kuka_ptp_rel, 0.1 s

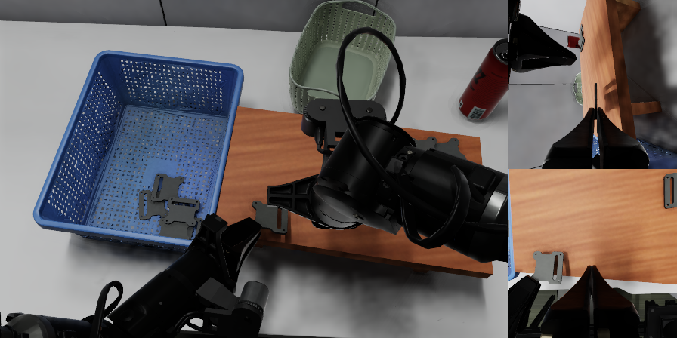R joints 54 92 -71 -16 65 62, 231 -66 183, 30 -1 -96, -1 -100 0, 0. L joints -69 88 -18 -46 -51 103, 207 25 154, 74 -58 -34, -34 11 -94, 3. Camera -2 11 691, 48 2 -88, 5 -100 0

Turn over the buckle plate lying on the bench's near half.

R: PTP_REL {A1 0.61, A2 1.17, A3 -1.24, A4 0.55, A5 1.14, A6 2.36}
R: GRIP(0.3)
L: PTP_REL {A1 -0.04, A2 0.49, A3 0.19, A4 0.38, A5 -0.71, A6 -0.18}
L: GRIP(0.0)
